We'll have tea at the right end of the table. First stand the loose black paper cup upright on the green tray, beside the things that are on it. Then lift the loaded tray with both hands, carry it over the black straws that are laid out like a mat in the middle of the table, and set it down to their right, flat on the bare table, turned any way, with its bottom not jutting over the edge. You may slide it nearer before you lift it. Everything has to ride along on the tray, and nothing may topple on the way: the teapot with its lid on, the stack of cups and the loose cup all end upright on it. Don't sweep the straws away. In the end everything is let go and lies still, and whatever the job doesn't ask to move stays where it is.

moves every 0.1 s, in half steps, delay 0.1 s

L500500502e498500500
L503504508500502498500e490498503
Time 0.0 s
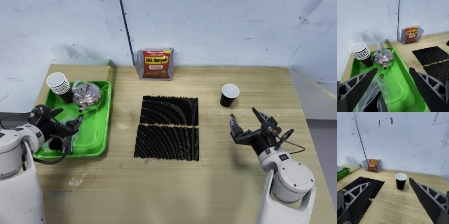C559 R560659344477524594597502523082e543655210 L414664347524560576595501469083e423656229

L505508518500504496500e479496508
L506512526500506496500e469494512
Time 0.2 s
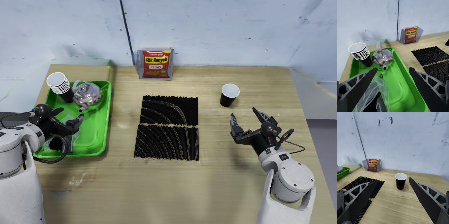C559 R560659344477524594597502523082e543655210 L415664348526559576595499468083e421656229

L504514530500506496500e459490517
L501520534498506494500e451486520
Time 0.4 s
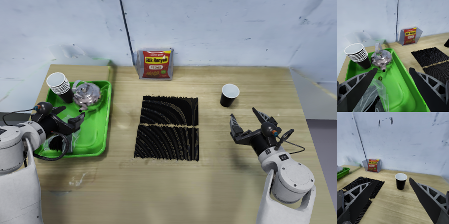C559 R560659344477524594597502523082e543655210 L415665351528559576594498467083e419655230

L495526535495504492500e445482522
L483530535493500492500e440478525
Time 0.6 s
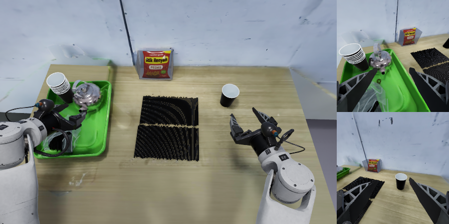C559 R560659344477524594597502523082e543655210 L416668355532559574593494465083e412653232

L472534532489498493500e438474525
L458538531487496493500e436468527
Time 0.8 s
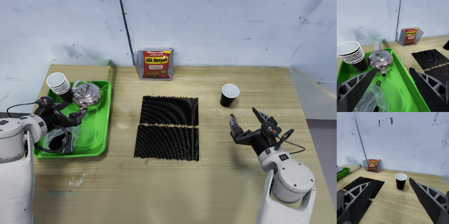C559 R560659344477524594597502523082e543655210 L414671358533559573593490465083e408652234

L444540528487490493500e436464525
L428540523486486495500e435460521
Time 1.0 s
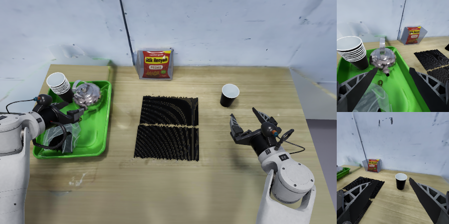C559 R560659344477524594597502523082e543655210 L410674361534561571594485468083e402649237

L415540516484484497500e439458521
L403536511484480497500e443456518
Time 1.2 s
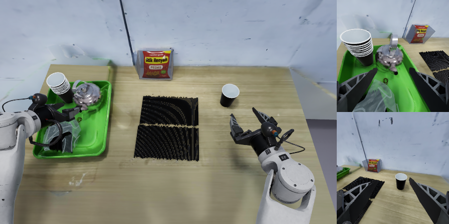C559 R560659344477524594597502523082e543655210 L403679363532564570595481474083e396645239

L396532506486476497500e449456516
L394526502486476499500e453456514
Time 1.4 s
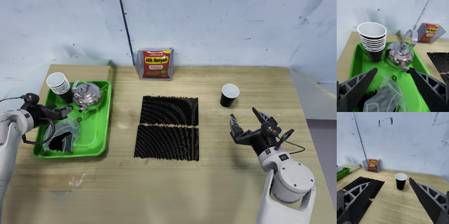C559 R560659344477524594597502523082e543655210 L391683364526568568596478485083e389639241

L397520496486478501500e459460511
L403514493488478503500e467464509
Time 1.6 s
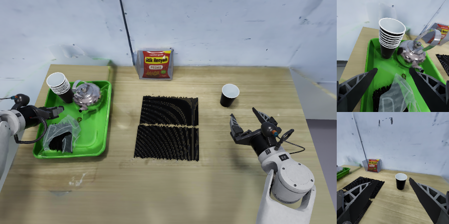C559 R560659344477524594597502523082e543655210 L383685364523571567597477492083e386636242

L417510492492480503500e474470506
L437506493494486500500e480478503
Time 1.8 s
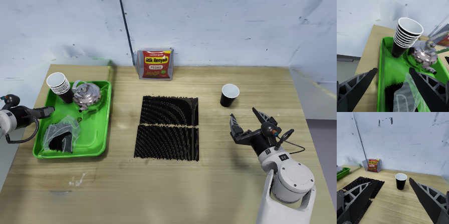C559 R560659344477524594597502523082e543655210 L374686363517573566597477500083e383633242

L461504493496492500500e488486503
L482500497e494494502
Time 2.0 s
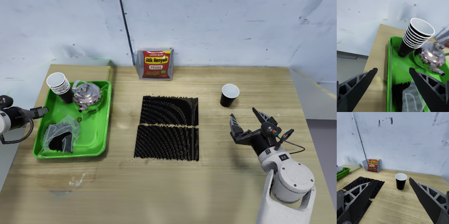C559 R560659344477524594597502523082e543655210 L369686362515574565597477504083e381631243

L496502498
hold
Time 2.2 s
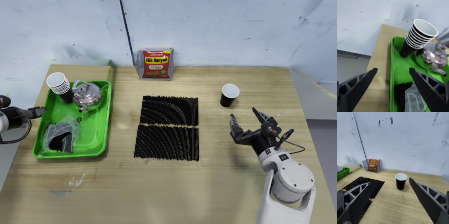C559 R560659344477524594597502523082e543655210 L368686362514574565597477505083e381630243

hold
hold
L498502500500500500460
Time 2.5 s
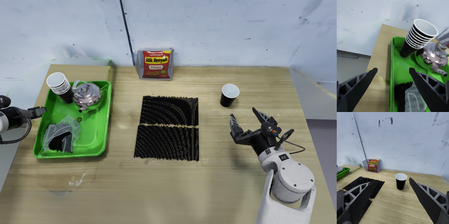C559 R560659344477524594597502523082e543655210 L368686362514574565597477505083e381630243

L498502500500500500460
L500500500500500500460
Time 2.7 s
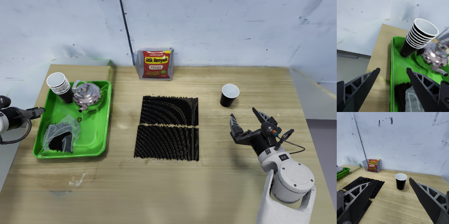C559 R560659344477524594597502523082e543655210 L367687362514575565597477505060e381630243

L500498502500500500480
L500498502500500500492
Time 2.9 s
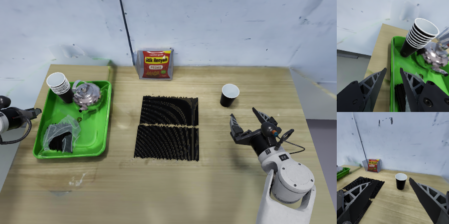C559 R560659344477524594597502523082e543655210 L367687362514575565597477505031e381630243

hold
hold
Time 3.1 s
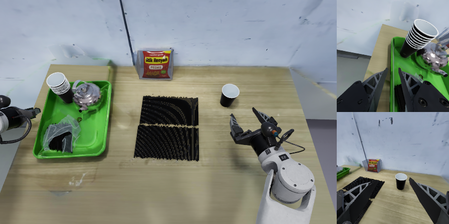C559 R560659344477524594597502523082e543655210 L367686362514574565597477505030e381630243

hold
L502508506
L503514512
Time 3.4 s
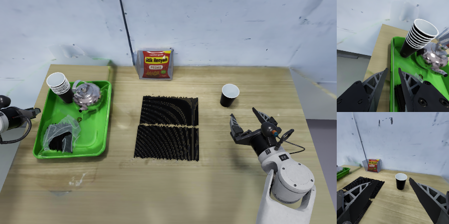C559 R560659344477524594597502523082e543655210 L367687362513575565597478506030e381630244

L508528527
L509540537
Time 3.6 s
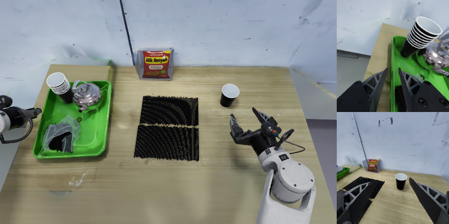C559 R560659344477524594597502523082e543655210 L367690364513575565597478506030e382631246

L511546545
L512544547e521492563
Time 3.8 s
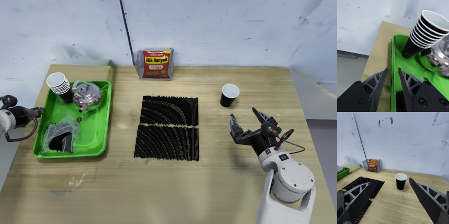C559 R560659344477524594597502523082e543655210 L368695368513575565597478506030e384631251

L511532541500502500500e518490555
L508524531
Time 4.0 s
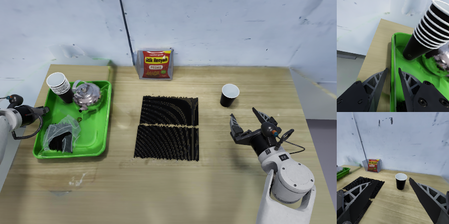C559 R560659344477524594597502523082e543655210 L369699371513575565597478505030e385631255

L506510522502500498470
L505502510500500498470
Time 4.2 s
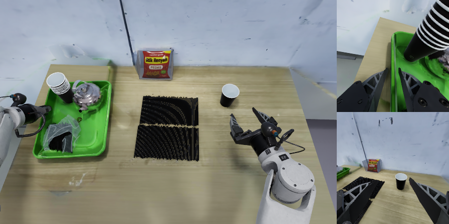C559 R560659344477524594597502523082e543655210 L369701374514575565597478505024e387630259

L500498504500500500483
L500498502500500500490
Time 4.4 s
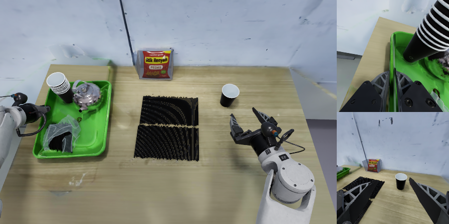C559 R560659344477524594597502523082e543655210 L370701374514575564597478505011e388630260

L500498500500500500490
L500498500500500500490
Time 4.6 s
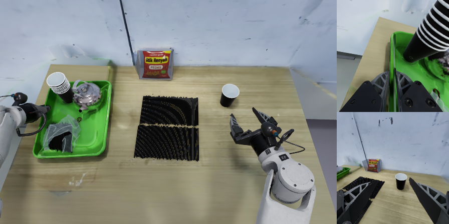C559 R560659344477524594597502523082e543655210 L370701374514575564597477505011e387630260

L504496498
L508492495
L519492487
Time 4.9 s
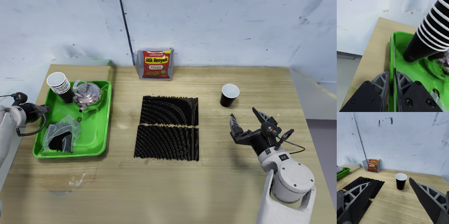C559 R560659344477524594597502523082e543655210 L370700374514575564597478505011e387630259

L529494482
L540500473502498500491
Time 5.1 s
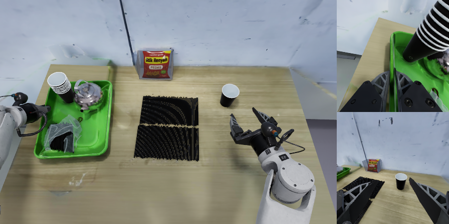C559 R560659344477524594597502523082e543655210 L372699373514575565597478505010e387631257

L545504465500496500491
L551508462500496498491
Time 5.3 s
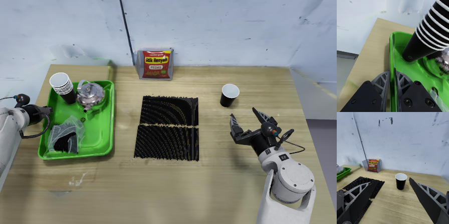C559 R560659344477524594597502523082e543655210 L375699371512575565597478507010e387634252

L548510466
L536510475500498498491e500510470
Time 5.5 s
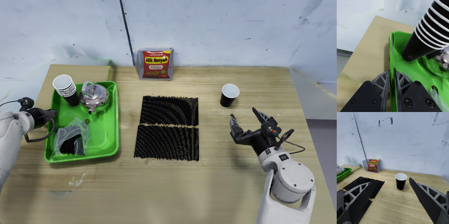C559 R560659344477524594597502523082e543655210 L380699367511575566597478509010e388637247

L525508482e496502478
L511504489
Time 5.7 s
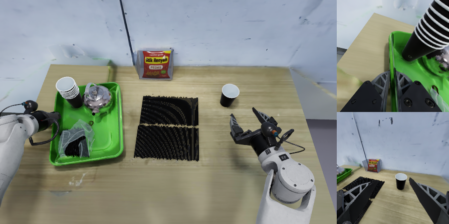C559 R560659344477524594597502523082e543655210 L383700365511575566597477509010e388637245

L506502496
hold
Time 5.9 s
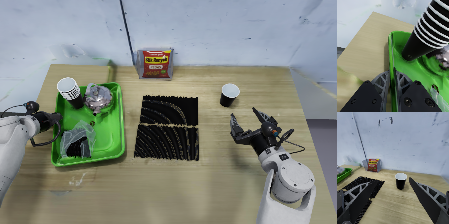C559 R560659344477524594597502523082e543655210 L383700365511575566597477509010e387637244

hold
R497496508e504500506
R484486529500498506500e519502519
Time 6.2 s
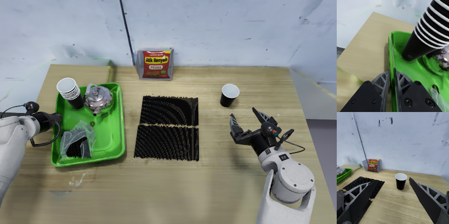C559 R560659345478524594597502523082e543655211 L383700365511575566597477509010e387637244

R466474555501496512500e539500539
R451472574497494516500e554498556
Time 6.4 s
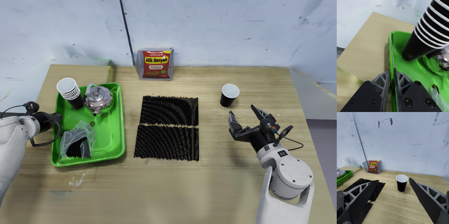C559 R558656350476523594597507523082e547655214 L383700365511575566597478509010e387637244

R440480585491492515500e567490571
R438494585483490509500e578480580
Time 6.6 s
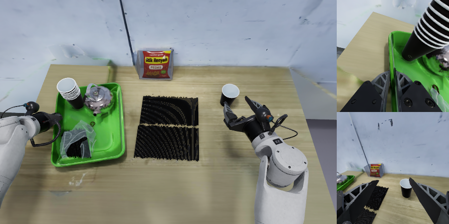C559 R552654358472524593596514525082e553654221 L384700365511575566597478509010e387637244

R445514574474492502500e585468586
R466536559465496495500e584456582
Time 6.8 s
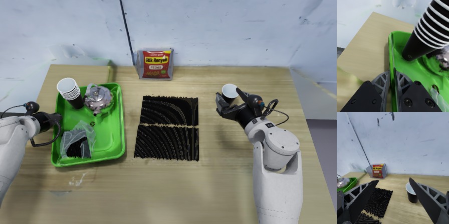C559 R547655366470532590595518526082e562651229 L384700365511575566597478509010e387637244

R491556541459498485500e582446578
R524568524458502477500e577438568
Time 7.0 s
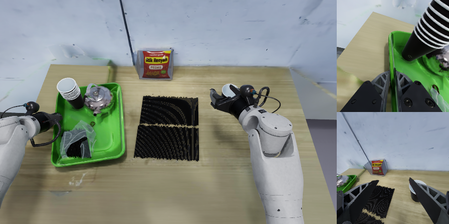C559 R545659369470542585595519524082e568648235 L384700365511575566597478509010e387637244

R557570506458506473500e570434555
R579566490460510471500e561436542
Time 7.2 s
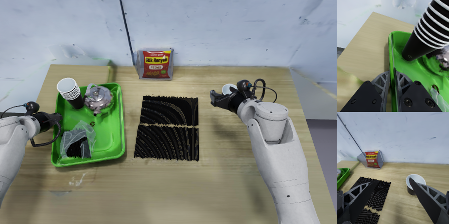C559 R550669371477561576597513519082e577640242 L384700365511575566597478509010e387637244

R587548483468512470500e548444530
R575534482476510476500e536456519
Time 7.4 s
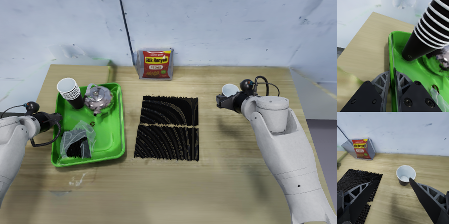C559 R557673369484570570599507515082e581636245 L384700365511575566597478509010e387637244

R549520488485506487500e521474510
R522508494494502494500e508488505
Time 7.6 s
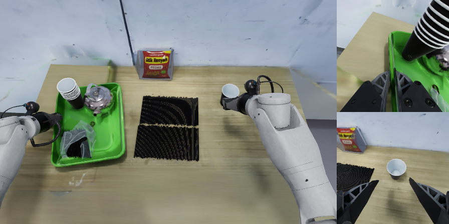C559 R564676368492576564599501511082e585632247 L384700365511575566597478509010e387637244

R506502500
hold
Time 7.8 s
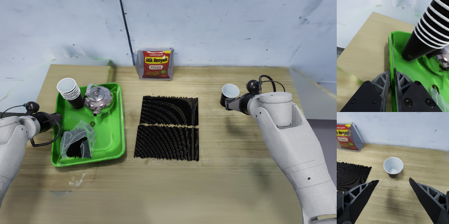C559 R565677367493577564599500511082e585631247 L384700365511575566597478509010e387637244

hold
hold
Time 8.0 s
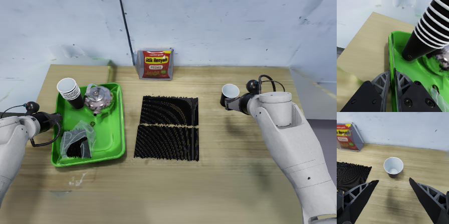C559 R565677368493577564599500511082e585631247 L384700365511575566597478509010e387637244

hold
R501510508
R501520516
R494536533
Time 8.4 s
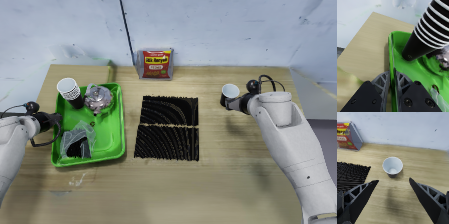C559 R565678369494577564599500511082e584631249 L384700365511575566597478509010e387637244

R493550545e489488543
R493538535e495484536
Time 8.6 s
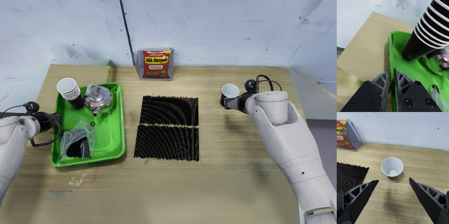C559 R565682372493576564599500511082e584630251 L384700365511575566597478509010e387637244

R499538534
R497544544
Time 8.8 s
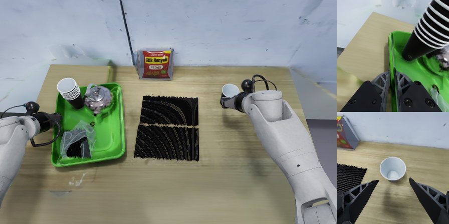C559 R565686376493577564599500511082e582629255 L384700365511575566597478509010e387637244

R495542535
R498532528
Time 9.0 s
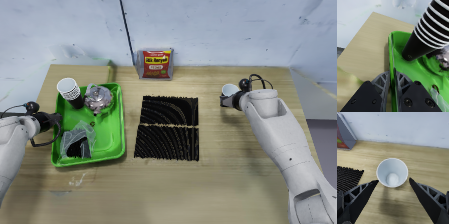C559 R564691380493577564599500511082e579629260 L384700365511575566597478509010e387637244

R496530530
R493522519
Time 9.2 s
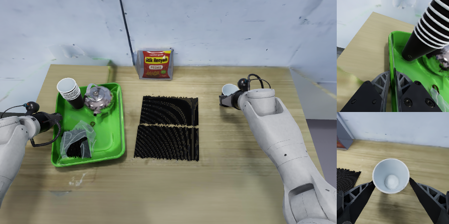C559 R565694382493577564599500511082e578629262 L384700365511575566597478509010e387637244

R496508506500500500477
R498500502500500500477
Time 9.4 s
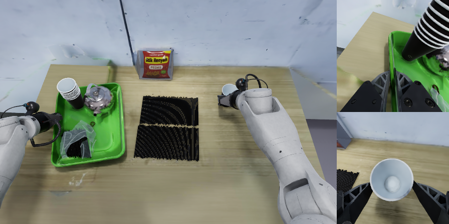C559 R564695384493577564599500510078e576629264 L384700365511575566597478509010e387637244

R496498502500500500486
R496498502500500500495
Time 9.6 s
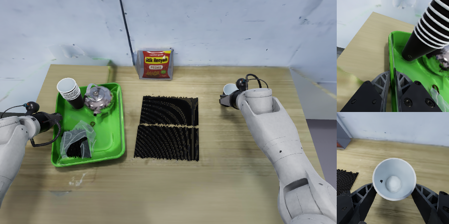C559 R564695384494577564599500510064e576629264 L384700365511575566597478509010e387637244

hold
hold
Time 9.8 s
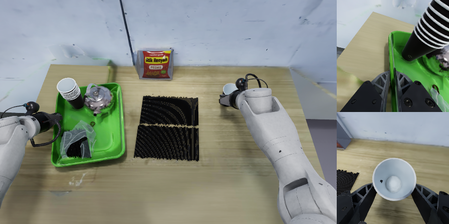C559 R564695384493577564599500510064e576629264 L384700365511575566597478509010e387637244

R500490500500500500506
R500482500
R502458502e520482497
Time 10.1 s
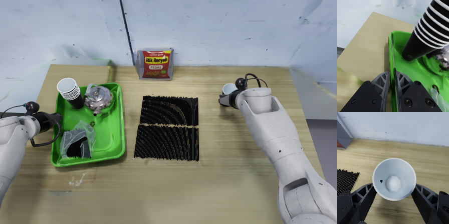C559 R563694384493577563599500511064e577629264 L384700365511575566597478509010e387637244

R504440502e526476496
R502456504
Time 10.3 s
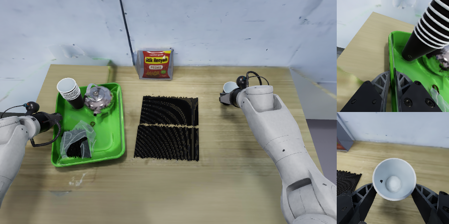C559 R564689384494577563599500510064e578627264 L384700365511575566597478509010e387637244

R498484502
hold
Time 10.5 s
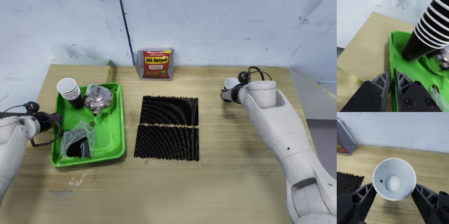C559 R564686384493577564599500511064e579626264 L384700365511575566597478509010e387637244

hold
R487494493500498500500
R473486486500494500500
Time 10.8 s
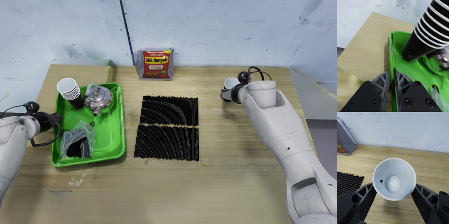C559 R563686384493577564599500511064e579626264 L384700365511575566597478509010e387637244

R446474476500490502500
R432466469500490500500
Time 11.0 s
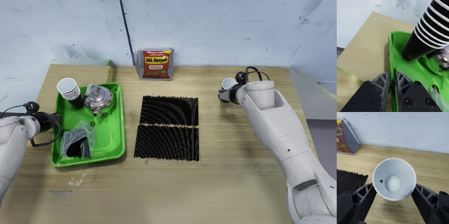C559 R558684382491577563599500514064e580627262 L384700365511575566597478509010e387637244

R405470461502486500500
R390476454502482502500e511498487
